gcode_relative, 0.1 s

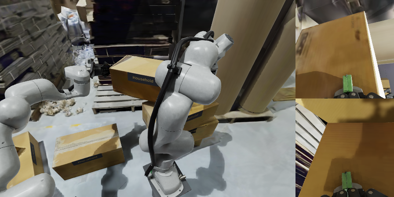R 381 -709 852, 47 21 -86, -67 72 -19, 1. L 703 -235 843, 23 -94 -25, -7 -27 96, 0. Camera -319 -70 1403, 69 -31 -65, -41 -91 -1

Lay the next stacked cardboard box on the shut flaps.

T1 G91 G1 X9.6 Y10.6 Z0.7 A0.1 B0.0 C0.6 S0.0
T2 G91 G1 X4.7 Y14.0 Z0.1 A0.0 B0.0 C0.5 S0.0
